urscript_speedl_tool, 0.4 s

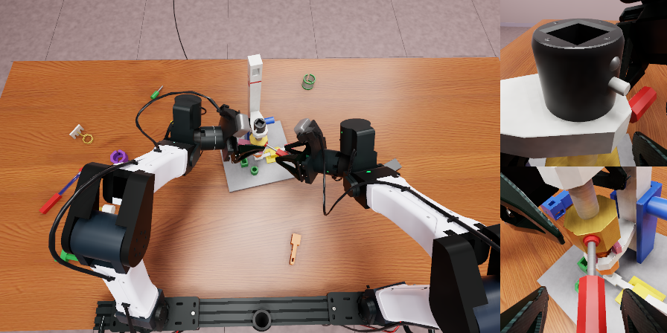R 88 653 296, -81 46 37, 53 28 80, 46. L 22 643 341, 96 23 17, 17 4 -99, 67. Camera 795, 1 93 38, 100 -1 0

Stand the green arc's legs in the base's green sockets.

speedl(in_tool([-0.010, -0.005, -0.073, 0.00, 0.01, 0.00]), a=5) # right
rq_move(125) # right
speedl(in_tool([0.003, -0.004, -0.083, 0.03, -0.02, -0.03]), a=5) # left
rq_move(68) # left
